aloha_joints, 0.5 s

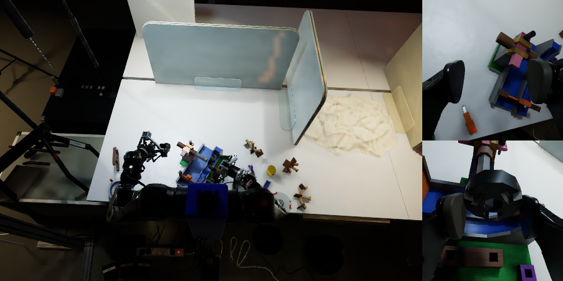R joints 12 25 -38 69 -3 23 26, 313 -21 130, 53 82 -22, 84 -49 22, 58. L joints -4 -39 -2 110 -60 10 64, 325 227 241, 64 -32 -70, -10 -94 33, 70. Camera -200 -13 1278, 48 1 -88, 4 -100 1
[-0.079, -0.686, -0.043, 1.919, -1.052, 0.179, 1.122, 0.83, 0.207, 0.432, -0.659, 1.203, -0.047, 0.393, 0.447, 0.69]

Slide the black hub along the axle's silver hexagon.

[0.009, -0.762, -0.097, 1.910, -0.978, 0.104, 1.045, 0.83, 0.187, 0.428, -0.666, 1.208, -0.045, 0.389, 0.429, 0.52]
